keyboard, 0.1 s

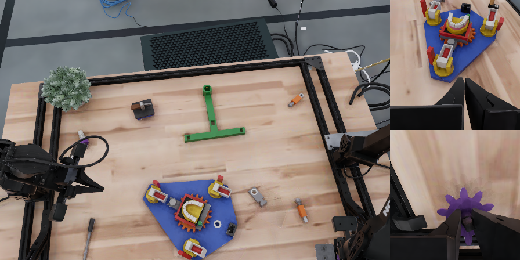R 371 833 10, 21 97 -10, 5 9 99, 11. L -249 718 168, 79 60 -12, -15 -1 -99, 0. Camera 884, -1 91 41, 100 2 0

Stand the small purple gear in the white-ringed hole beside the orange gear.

R> a15 r10 s3 e2 j1 x10
